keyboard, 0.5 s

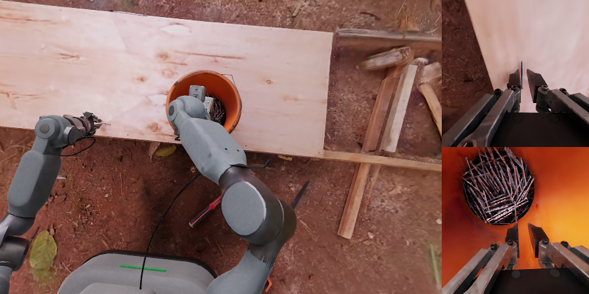R -33 1056 143, 18 98 2, 98 -18 -13, 16. L -463 1147 169, 6 97 23, 23 -23 95, 13. Camera 1166, 0 100 7, 100 0 0

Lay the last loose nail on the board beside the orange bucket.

R> f3 L> r2
